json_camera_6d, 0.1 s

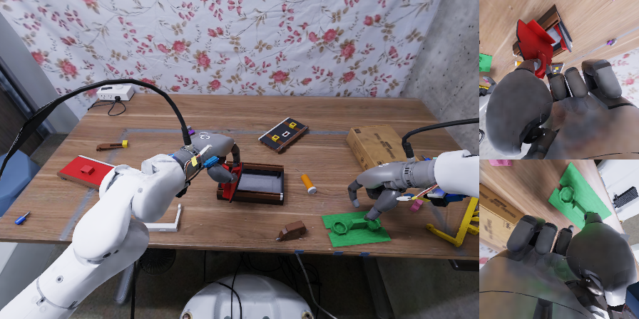R 312 130 614, 3 83 56, 9 56 -82, 34, tips -41 -139 236, -40 -183 237, -13 -139 139, 5 -143 129, 24 -149 124. L -9 32 602, 30 55 78, -4 -81 59, 8, tips -49 159 220, -51 175 221, -25 148 130, -6 153 123, 13 163 111. Camera 617, -1 -69 -73
{"right": {"position": [0.312, 0.130, 0.614], "rotation": [0.995, -0.073, 0.063, 0.093, 0.558, -0.825], "gripper": 0.034, "thumb": [-0.041, -0.139, 0.236], "index": [-0.040, -0.183, 0.237], "middle": [-0.013, -0.139, 0.139], "ring": [0.005, -0.143, 0.129], "little": [0.024, -0.149, 0.124]}, "left": {"position": [-0.009, 0.032, 0.602], "rotation": [-0.952, 0.206, 0.225, -0.036, -0.808, 0.588], "gripper": 0.008, "thumb": [-0.049, 0.159, 0.220], "index": [-0.051, 0.175, 0.221], "middle": [-0.025, 0.148, 0.130], "ring": [-0.006, 0.153, 0.123], "little": [0.013, 0.163, 0.111]}}

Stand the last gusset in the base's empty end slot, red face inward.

{"right": {"position": [0.312, 0.130, 0.614], "rotation": [0.995, -0.072, 0.063, 0.092, 0.558, -0.825], "gripper": 0.037, "thumb": [-0.041, -0.139, 0.236], "index": [-0.040, -0.182, 0.236], "middle": [-0.013, -0.139, 0.139], "ring": [0.005, -0.144, 0.129], "little": [0.024, -0.149, 0.124]}, "left": {"position": [0.023, 0.021, 0.615], "rotation": [-0.923, 0.248, 0.295, -0.032, -0.812, 0.582], "gripper": 0.000, "thumb": [-0.050, 0.159, 0.220], "index": [-0.051, 0.175, 0.221], "middle": [-0.025, 0.148, 0.130], "ring": [-0.006, 0.153, 0.123], "little": [0.013, 0.163, 0.111]}}
